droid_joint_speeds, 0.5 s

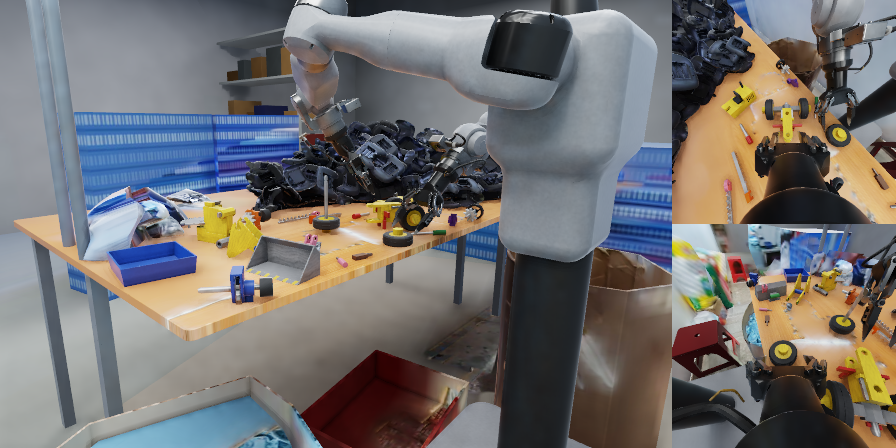R joints -148 -23 88 126 64 -21 -10, 350 -34 37, 21 67 -71, 96 -29 1, 87. L joints 138 77 -95 -63 -55 3 71, 504 -84 112, -27 -45 -85, -85 53 0, 43. Camera -249 853 295, 67 -71 -23, -73 -68 0

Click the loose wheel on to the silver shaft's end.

[-0.06, -0.11, -0.01, -0.08, 0.00, 0.07, 0.00, 0.00, 0.00, 0.00, 0.00, 0.00, 0.00, 0.00, 0.00, 0.50]
